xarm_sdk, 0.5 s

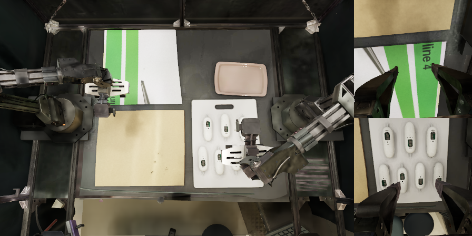R -143 -189 196, 34 -3 -94, 2 -100 4, 58. L 76 258 92, -1 -1 -100, 0 100 -1, 56. Camera -218 16 986, 22 0 -98, 0 -100 0
right.set_servo_cartesian([-142.6, -188.6, 196.2, 177.7, -20.1, 2.1])
right.set_gripper_position(748)
left.set_servo_cartesian([76.5, 257.5, 92.1, -179.4, -0.6, -179.9])
left.set_gripper_position(722)

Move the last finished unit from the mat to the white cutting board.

right.set_servo_cartesian([-145.9, -185.5, 202.4, 178.8, -20.0, 1.7])
right.set_gripper_position(756)
left.set_servo_cartesian([76.6, 257.4, 92.1, -179.3, -0.5, -179.9])
left.set_gripper_position(730)
